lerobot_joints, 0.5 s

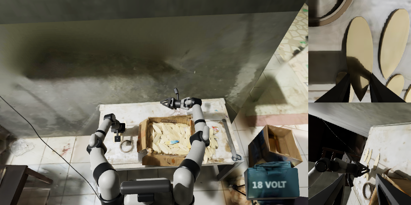R joints -56 23 -30 -42 70 57 -54, 609 -109 255, 31 91 -27, 31 -37 -88, 42. L joints -53 23 -55 -46 -90 -59 -21, 513 224 30, 10 1 -100, -1 100 1, 25. Camera -128 -41 1332, 57 -1 -82, -4 -100 -2
{"right_j1.pos": -56.2, "right_j2.pos": 22.6, "right_j3.pos": -29.9, "right_j4.pos": -41.6, "right_j5.pos": 69.9, "right_j6.pos": 57.4, "right_j7.pos": -54.1, "right_grip.pos": 47, "left_j1.pos": -52.9, "left_j2.pos": 22.6, "left_j3.pos": -55.3, "left_j4.pos": -45.6, "left_j5.pos": -90.4, "left_j6.pos": -58.6, "left_j7.pos": -21.4, "left_grip.pos": 28}

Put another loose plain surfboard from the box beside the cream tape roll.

{"right_j1.pos": -56.2, "right_j2.pos": 22.6, "right_j3.pos": -29.9, "right_j4.pos": -41.6, "right_j5.pos": 69.9, "right_j6.pos": 57.4, "right_j7.pos": -54.1, "right_grip.pos": 48, "left_j1.pos": -52.6, "left_j2.pos": 22.5, "left_j3.pos": -55.7, "left_j4.pos": -45.3, "left_j5.pos": -90.7, "left_j6.pos": -58.5, "left_j7.pos": -20.6, "left_grip.pos": 23}
